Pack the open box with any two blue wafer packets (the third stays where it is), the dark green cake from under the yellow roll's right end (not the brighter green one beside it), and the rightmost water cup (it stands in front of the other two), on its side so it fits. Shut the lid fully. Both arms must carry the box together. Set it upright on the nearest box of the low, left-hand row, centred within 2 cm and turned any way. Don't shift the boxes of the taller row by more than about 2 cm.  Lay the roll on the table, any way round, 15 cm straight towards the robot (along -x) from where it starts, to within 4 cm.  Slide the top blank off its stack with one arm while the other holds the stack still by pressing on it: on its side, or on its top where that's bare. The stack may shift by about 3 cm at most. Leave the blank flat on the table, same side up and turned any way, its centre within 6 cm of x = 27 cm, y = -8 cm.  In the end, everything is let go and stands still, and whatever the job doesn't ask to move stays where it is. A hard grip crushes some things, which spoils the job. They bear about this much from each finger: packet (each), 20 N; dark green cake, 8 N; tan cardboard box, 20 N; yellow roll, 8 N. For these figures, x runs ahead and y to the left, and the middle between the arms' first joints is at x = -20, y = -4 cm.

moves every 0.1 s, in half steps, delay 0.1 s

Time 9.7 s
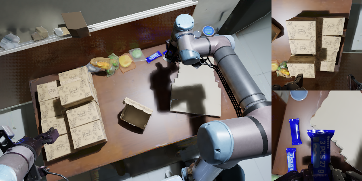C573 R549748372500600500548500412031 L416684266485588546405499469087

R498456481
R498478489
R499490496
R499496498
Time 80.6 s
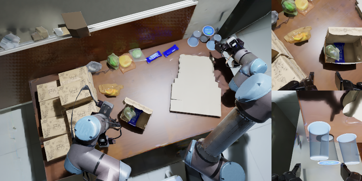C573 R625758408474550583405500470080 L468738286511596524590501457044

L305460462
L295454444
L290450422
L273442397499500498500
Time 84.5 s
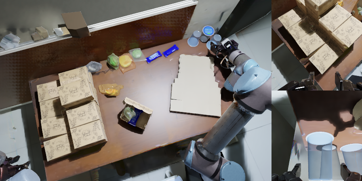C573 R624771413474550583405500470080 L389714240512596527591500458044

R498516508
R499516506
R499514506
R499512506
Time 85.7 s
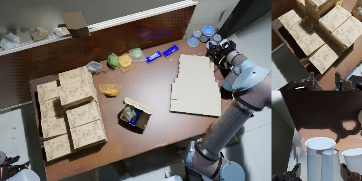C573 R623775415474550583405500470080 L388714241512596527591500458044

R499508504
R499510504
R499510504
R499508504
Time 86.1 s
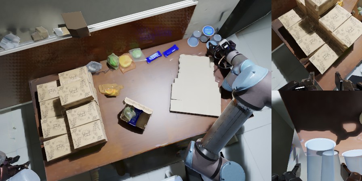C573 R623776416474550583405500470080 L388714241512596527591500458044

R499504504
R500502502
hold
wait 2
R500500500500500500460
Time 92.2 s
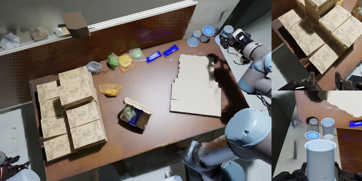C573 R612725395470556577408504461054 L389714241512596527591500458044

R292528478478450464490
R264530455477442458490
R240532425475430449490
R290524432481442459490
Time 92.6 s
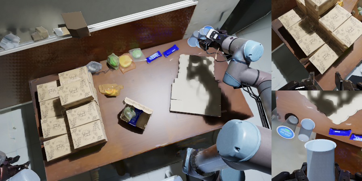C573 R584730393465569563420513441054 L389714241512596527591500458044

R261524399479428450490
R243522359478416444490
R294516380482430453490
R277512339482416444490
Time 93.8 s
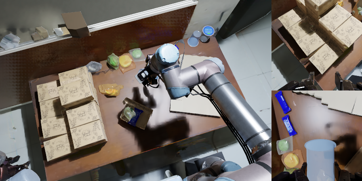C573 R513734339485598514519517403054 L389714241512596527591500458044

R427454277493402443490
R440444264493394441490
R455436265496392439490
R471434284497396444490
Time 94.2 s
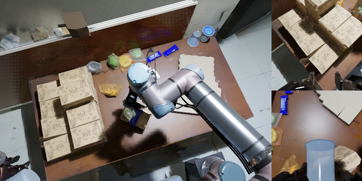C573 R503730313504600508559505419054 L389714241512596527591500458044

R486436314497408450490
R496444351499424461490
R500456393499444471490
R501470433500464482490
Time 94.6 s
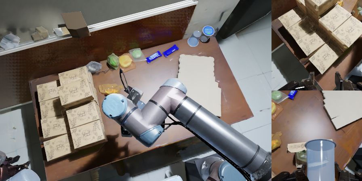C573 R500723289521597512584488448054 L389714241512596527591500458044

R502482464500480490490
R502490482499490494490
R502494492
R501494496
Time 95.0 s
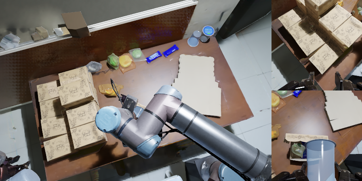C573 R500720283525596514589483458054 L389714241512596527591500458044

R500496498
hold
hold
hold
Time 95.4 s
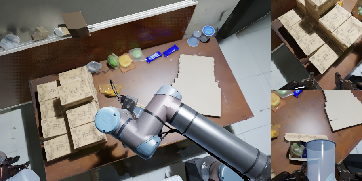C573 R500719283526596514589482458054 L389714241512596527591500458044

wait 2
R500514500506500499490
R500524500511498496490
R500536500515498495490
R502544499518498494490
R502548499518496492490
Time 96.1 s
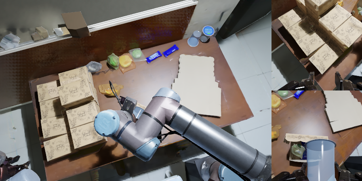C573 R500721283527595518589483458054 L389714241512596527591500458044

R502548499518496492490
R502548499518496492490
R502550499518498494490
R502550499518498494490
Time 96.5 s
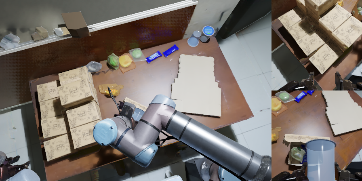C573 R500727283529592526589483458054 L389714241512596527591500458044

R502550499518498494490
R502552499516498492490
R502550499516496492490
R504550501514498493490
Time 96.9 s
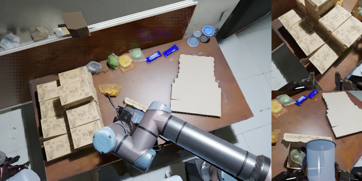C573 R500733283531589533589484458054 L389714241512596527591500458044

R503550503514498495490
R505550505511498496490
R506550508511498496490
R506550508509498496490
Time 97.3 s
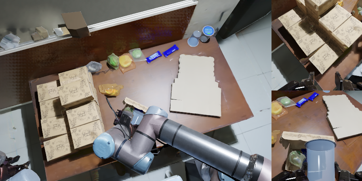C573 R501738283533586538589484458054 L389714241512596527591500458044

R506550508509498496490
R505542505507498496490
R506542510507500497490
R509542512
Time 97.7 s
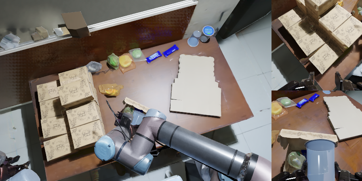C573 R501744284534584541590484458054 L389714241512596527591500458044

R511542515
R512544517
R514544520
R514544520502500499490
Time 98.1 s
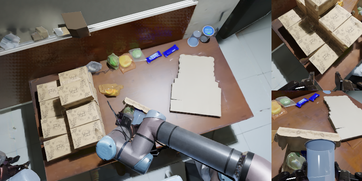C573 R502749286535584543589485458054 L389714241512596527591500458044

R512544519
R511534515
R510530517
R510526517
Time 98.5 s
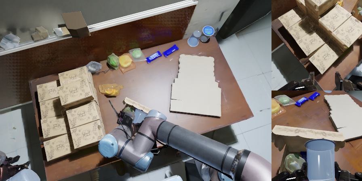C573 R503753288535583543589485458054 L389714241512596527591500458044

R510526517
R510524517
R511522515
R511520515
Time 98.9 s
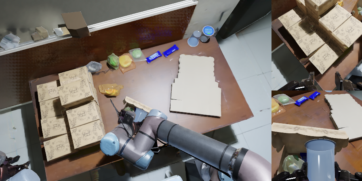C573 R504756290535583544589485458054 L389714241512596527591500458044

R511520515
R509518512
R509516512
R508514510
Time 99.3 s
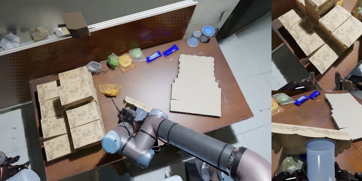C573 R505758292535583544589485458054 L389714241512596527591500458044

R508514508
R506512508
R506512508
R507510506
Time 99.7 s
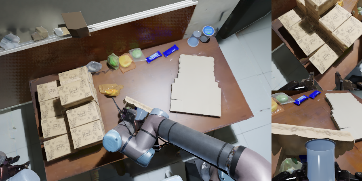C573 R506760293535583544589485458054 L389714241512596527591500458044

R507510506
R505508505
R505508505
R505508505
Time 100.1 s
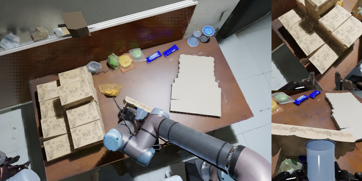C573 R506761294535583544589485458054 L389714241512596527591500458044

R505508505
R505508505
R505508505
R505508505
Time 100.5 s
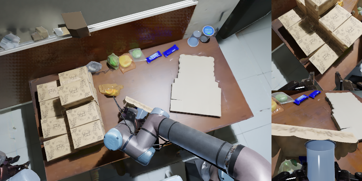C573 R506761295535583544589485458054 L389714241512596527591500458044

R505508503
R505508503
R505508503
R504506501
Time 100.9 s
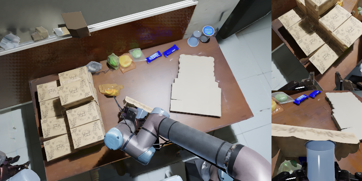C573 R507762295535583544589485458054 L389714241512596527591500458044

R504504501
R504504501
hold
hold
hold
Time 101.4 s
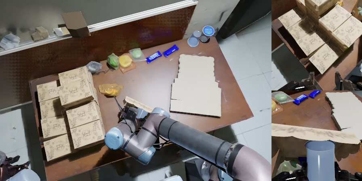C573 R507763295535583544589485458054 L389714241512596527591500458044

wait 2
R498500500
R498502500
R498504500
R498506500
R498506500
R500508498
R500508498
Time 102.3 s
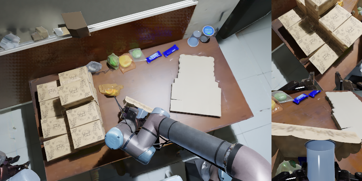C573 R507763296535583543589484458054 L389714241512596527591500458044

R500508498
R500508498
R500508500
R500508500
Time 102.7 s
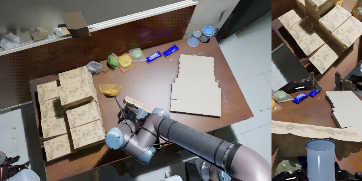C573 R507764295535583543589484458054 L389714241512596527591500458044

R500508500
R500508500
R500508498
R500508498
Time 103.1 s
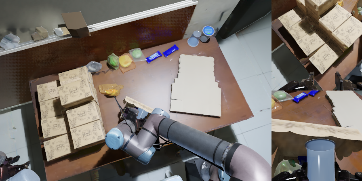C573 R507765295535583544589484458054 L389714241512596527591500458044

R500508498
R500508500
R500508500
R500508500
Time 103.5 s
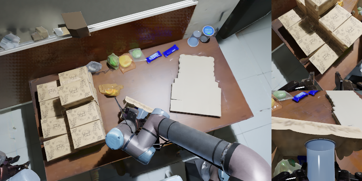C573 R507766295535583544589484458054 L389714241512596527591500458044

R500508500
R500508500
R500508498
R500508498
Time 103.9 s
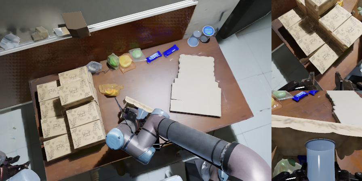C573 R507767295535583544589484458054 L389714241512596527591500458044

R500508498
R500508500
R500508500
R500508500
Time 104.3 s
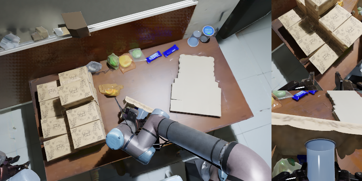C573 R508768295535583544589484458054 L389714241512596527591500458044

R500508500
R500508498
R500508498
R500508498
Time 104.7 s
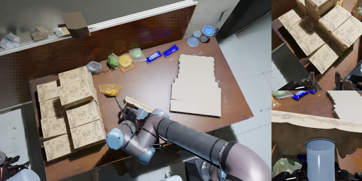C573 R508769295535583544589484458054 L389714241512596527591500458044

R500508500
R500508500
R500508500
R500508500
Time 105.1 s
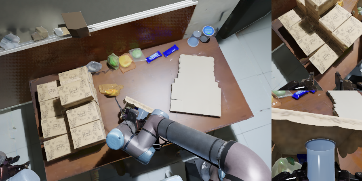C573 R508770295535583544589484458054 L389714241512596527591500458044

R500508500
R500508498
R500508498
R500508498
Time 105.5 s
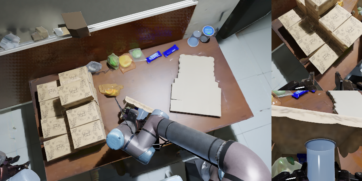C573 R508771295535583544589484458054 L389714241512596527591500458044

R500508500
R500508500
R500508500
R500508500
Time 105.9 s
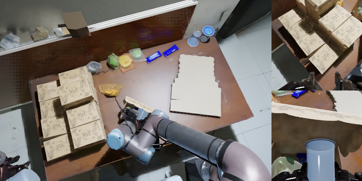C573 R508772295535583544589484458054 L389714241512596527591500458044

R500508500
R500508500
R500508500
R500508500
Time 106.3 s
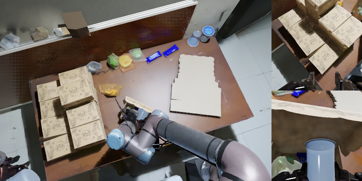C573 R508773295535583544589484458054 L389714241512596527591500458044

R500508498
R500508498
R500508498
R500508500
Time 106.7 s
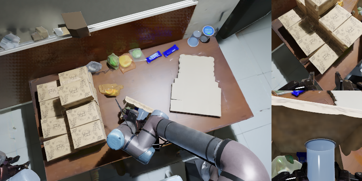C573 R508774295535583544589484458054 L389714241512596527591500458044

R500508500
R500508500
R500508500
R500508500
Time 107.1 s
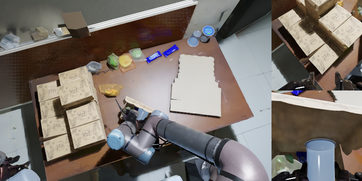C573 R508775295535583544589484458054 L389714241512596527591500458044

R500508500
R500508500
R500508500
R500508500
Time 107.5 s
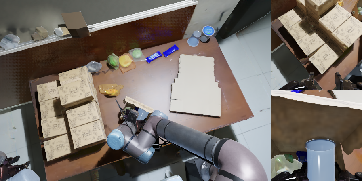C573 R508776295535583544589484458054 L389714241512596527591500458044

R500508500
R500508498
R500508498
R500508498
